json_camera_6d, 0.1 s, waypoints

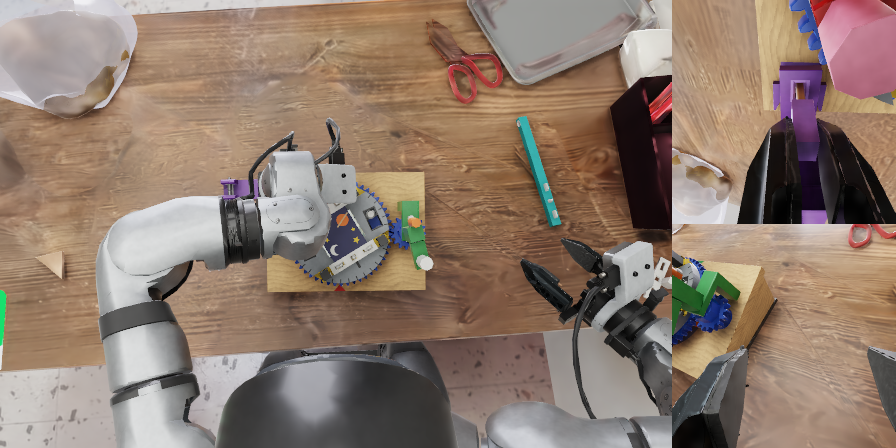R 272 40 603, -50 -61 62, 86 -36 35, 65. L -80 -47 657, -20 -2 98, 4 100 3, 12. Camera 737, 0 -24 -97
{"right": {"position": [0.272, 0.040, 0.603], "rotation": [-0.008, -0.708, -0.706, 0.865, -0.359, 0.351], "gripper": 0.065}, "left": {"position": [-0.080, -0.047, 0.657], "rotation": [0.978, -0.044, 0.202, 0.039, 0.999, 0.025], "gripper": 0.012}}

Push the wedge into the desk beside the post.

{"right": {"position": [0.272, 0.040, 0.604], "rotation": [-0.006, -0.708, -0.706, 0.863, -0.360, 0.354], "gripper": 0.067}, "left": {"position": [-0.079, -0.047, 0.662], "rotation": [0.979, -0.034, 0.199, 0.030, 0.999, 0.020], "gripper": 0.000}}
